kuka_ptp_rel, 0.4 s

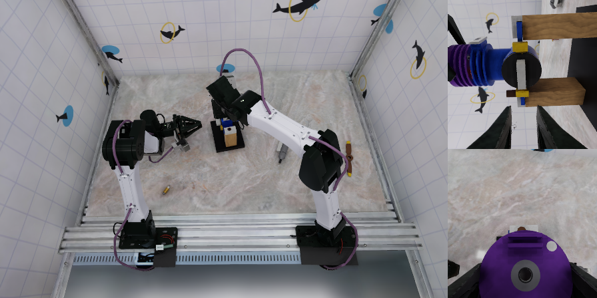R joints 46 116 109 -44 23 27, 420 23 212, 69 13 -71, 17 -99 -1, 64. L joints -1 126 53 71 80 94, 405 137 114, 17 -99 -1, 3 2 -100, 20. Camera -174 2 945, 49 4 -87, 0 -100 -4

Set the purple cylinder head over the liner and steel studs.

R: PTP_REL {A1 0.02, A2 -0.16, A3 -1.31, A4 1.16, A5 0.01, A6 0.02}
R: GRIP(52.6)
L: GRIP(18.9)
